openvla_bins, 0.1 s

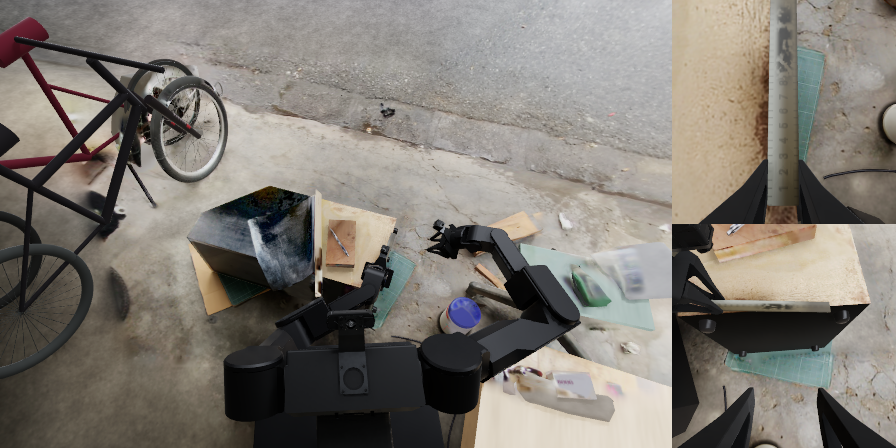R 332 72 1229, -62 17 76, 38 -79 48, 42. L 161 179 1305, 22 4 97, 93 29 -22, 20. Camera 1225, -1 -52 -85

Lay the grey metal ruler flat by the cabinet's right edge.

128 128 128 128 128 128 111 128 128 129 129 128 128 0
